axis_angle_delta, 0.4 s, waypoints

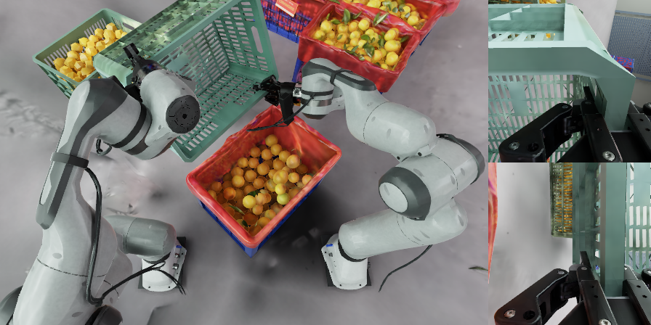R 556 -12 398, 43 84 -33, 19 27 94, 19. L 383 326 685, 79 52 -33, 20 29 94, 17. Camera -171 46 1163, 46 -1 -89, -1 -100 0

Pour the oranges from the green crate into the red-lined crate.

right position: 0.6 1.3 -1.1; rotation: -0.66 0.75 -0.02 8.0; gripper: 0.0
left position: 4.0 3.8 -2.8; rotation: -0.60 0.80 -0.08 7.4; gripper: 0.0
